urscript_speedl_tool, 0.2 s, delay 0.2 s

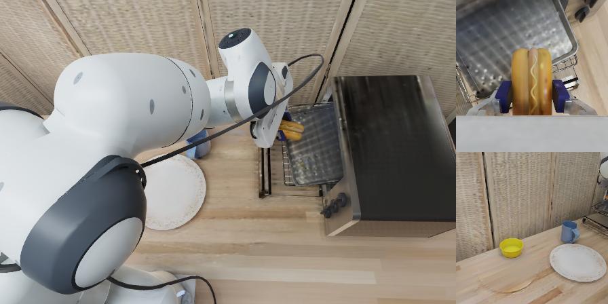R 102 690 409, 39 91 -14, -36 1 -93, 47. Camera 919, -6 89 44, 100 6 0

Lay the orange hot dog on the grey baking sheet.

speedl(in_tool([0.048, -0.026, 0.117, 0.29, 0.02, -0.66]), a=5)
rq_move(124)
